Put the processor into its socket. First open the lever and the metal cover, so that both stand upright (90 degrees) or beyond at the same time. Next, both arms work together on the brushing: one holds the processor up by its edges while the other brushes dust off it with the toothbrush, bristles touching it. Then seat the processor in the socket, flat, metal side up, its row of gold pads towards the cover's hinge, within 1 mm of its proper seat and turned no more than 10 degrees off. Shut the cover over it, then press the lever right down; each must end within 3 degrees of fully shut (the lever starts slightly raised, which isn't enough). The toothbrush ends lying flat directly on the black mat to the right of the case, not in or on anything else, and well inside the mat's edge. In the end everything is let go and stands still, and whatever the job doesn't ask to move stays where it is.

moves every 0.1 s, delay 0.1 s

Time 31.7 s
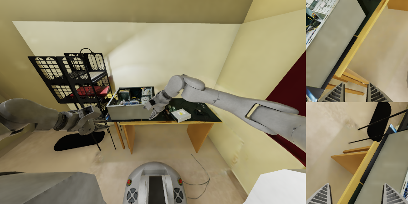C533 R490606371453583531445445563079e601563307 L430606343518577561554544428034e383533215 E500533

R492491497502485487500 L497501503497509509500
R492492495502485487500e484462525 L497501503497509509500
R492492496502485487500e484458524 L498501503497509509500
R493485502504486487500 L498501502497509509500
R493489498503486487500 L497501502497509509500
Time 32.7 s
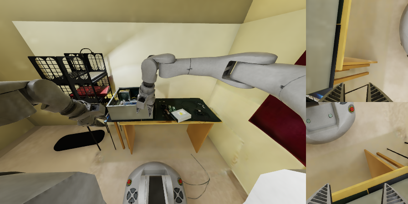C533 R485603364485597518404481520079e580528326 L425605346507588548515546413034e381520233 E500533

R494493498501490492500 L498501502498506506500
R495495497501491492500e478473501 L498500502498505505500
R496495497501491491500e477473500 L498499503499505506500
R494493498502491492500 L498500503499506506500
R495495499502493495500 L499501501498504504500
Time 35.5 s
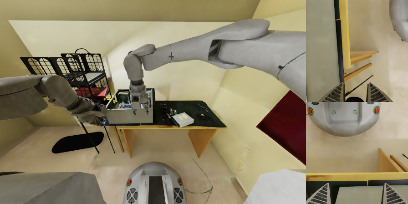C533 R480597364500598519400500500079e562509327 L422602350502590543497543410034e378514243 E500533

B521495503
B521495503
B521495503
B521495503
B521495503
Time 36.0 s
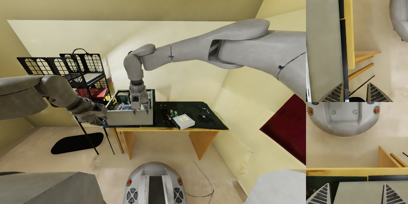C533 R480600364500598519400500500079e562511328 L422605350501590543497543410034e379516242 E500533

B521495503
B521495503
B521495503
B521495504
B521495504
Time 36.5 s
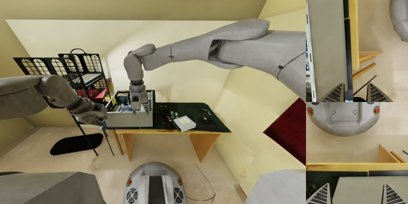C533 R478600363500598519400500500079e560512327 L420605350502590543497543410034e376517242 E500533

B521495503
B521494503
B522494503
B522494503
B522495503
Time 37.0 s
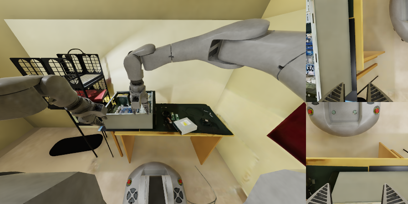C533 R479595362500598519400500500079e560506326 L420600348501590543497543410034e377512240 E500533

B521495503
B521495503
B521495503
B521495503
B521495503
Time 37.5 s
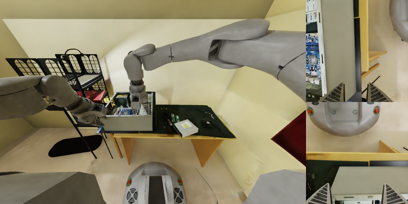C533 R477599365500598519400500501079e559510328 L419604351502590543496543410034e375516243 E500533

B521495504
B521495504
B521495503
B521495503
B521495503
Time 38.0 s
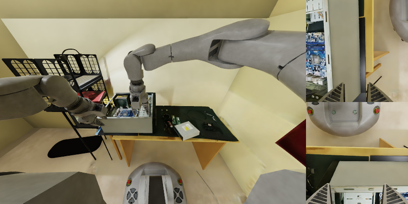C533 R479598363501598519400500501079e560509326 L420603350502590543496543410034e375514242 E500533

B521495503
B521495503
B521495503
B521495503
B521495503
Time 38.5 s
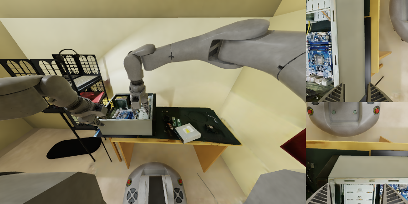C533 R480597366500598519400500500079e562508329 L422602352502590543497543410034e378514245 E500533

B521495504
B521495504
B522495503
B522495503
B522494503
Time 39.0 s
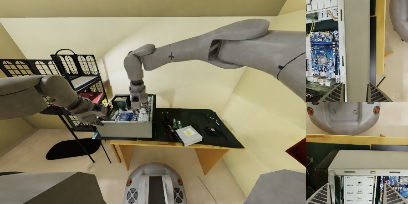C533 R478599361500598519400500499079e560511326 L420604347501590543497543410034e377516239 E500533

B521494503
B521494503
B521495503
B521495503
B521495503
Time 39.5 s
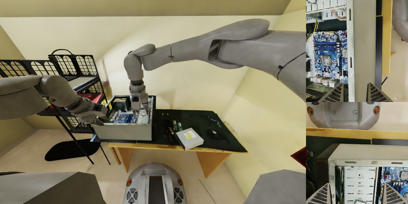C533 R481598362500598519400500500079e563509326 L423603348501590543497543410034e380514240 E500533

B521495503
B521496502
B521496501
B521497500
B521497500
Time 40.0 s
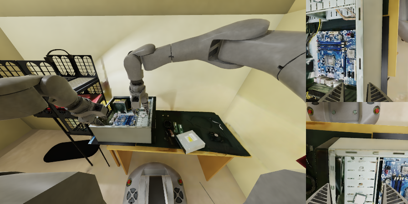C533 R475597361500598519400500499079e557508325 L417602346501590543497543410034e374514238 E500533

B522497500
B522496500
B522496501
B522496500
B521497500
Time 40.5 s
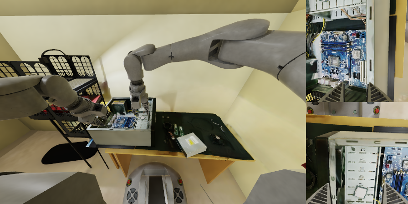C533 R481596358501598519400500501079e562507321 L423601345502590543496543410034e377513238 E500533

B521497500
B521497500
B521497500
B521497500
B521497500
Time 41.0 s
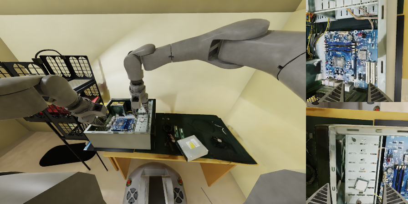C533 R478598365500598519400500501079e560509329 L420603352502590543496543410034e376515244 E500533

B521497501
B521496500
B521496500
B521496500
B521497500
